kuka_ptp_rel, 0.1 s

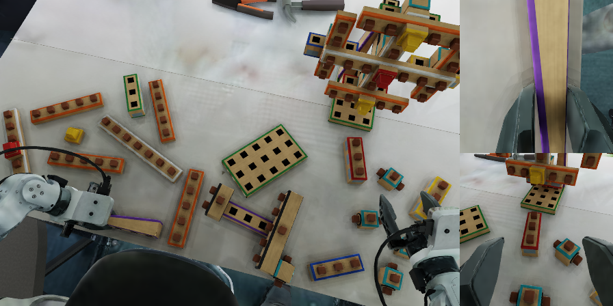R joints -41 -107 91 -15 96 -44 12, 296 -280 142, 90 29 -32, 30 -95 -1, 66. L joints 16 87 -2 -11 -21 -6 -62, 160 229 19, 1 -50 -87, -100 -1 0, 21. Camera 90 -33 687, 37 9 -92, 24 -97 0

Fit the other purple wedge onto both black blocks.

R: PTP_REL {A1 0.09, A2 0.23, A3 0.07, A4 -0.42, A5 -0.08, A6 -0.52, A7 -0.20}
R: GRIP(65.5)
L: GRIP(0.0)
